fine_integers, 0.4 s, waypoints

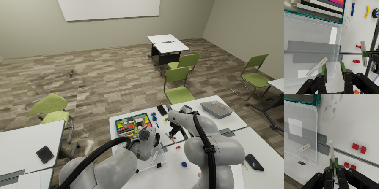R 443 -232 99, -31 27 -91, 57 -72 -41, 8. L 358 -74 155, 27 -24 -93, 56 -75 35, 39. Camera -55 5 1137, 70 4 -71, 7 -100 1
44339,-23175,9856,-25978,-9241,2932,760,35838,-7414,15540,26643,8977,2548,3943

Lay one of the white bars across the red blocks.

44083,-27458,7882,-29104,-7039,1248,0,35468,-2197,14077,29429,6855,984,3857
